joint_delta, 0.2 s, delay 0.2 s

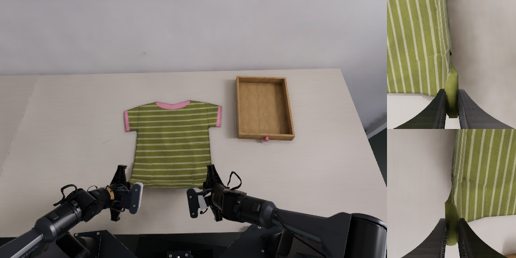R joints 57 78 -35 -29 32 -15, 176 -84 99, 40 23 -89, 89 12 43, 12. L joints -38 64 -22 -1 25 66, 181 166 96, 39 -27 -88, -89 15 -44, 12. Camera -13 -45 887, 46 0 -89, -2 -100 -1

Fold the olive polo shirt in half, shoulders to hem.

R543520529470485577488 L456497537532476435488
